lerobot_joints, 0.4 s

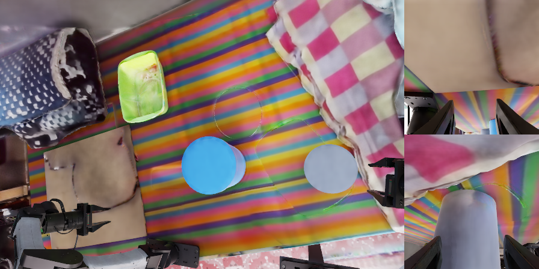R joints -38 113 88 -83 -29 49, 288 -353 103, 10 55 -83, -100 6 -8, 61. L joints 71 110 80 -85 10 -25, 109 458 80, 4 -44 -90, 99 13 -2, 41. Camera 302 -193 871, 11 36 -93, 4 -93 -35
{"right_j1.pos": -38.3, "right_j2.pos": 112.6, "right_j3.pos": 88.0, "right_j4.pos": -82.9, "right_j5.pos": -29.2, "right_j6.pos": 49.3, "right_grip.pos": 62, "left_j1.pos": 71.1, "left_j2.pos": 109.6, "left_j3.pos": 79.9, "left_j4.pos": -84.7, "left_j5.pos": 10.1, "left_j6.pos": -24.7, "left_grip.pos": 42}

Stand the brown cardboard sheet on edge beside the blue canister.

{"right_j1.pos": -38.4, "right_j2.pos": 114.5, "right_j3.pos": 82.5, "right_j4.pos": -78.2, "right_j5.pos": -33.5, "right_j6.pos": 57.6, "right_grip.pos": 61, "left_j1.pos": 87.8, "left_j2.pos": 117.3, "left_j3.pos": 94.4, "left_j4.pos": -81.7, "left_j5.pos": 0.7, "left_j6.pos": -12.4, "left_grip.pos": 41}
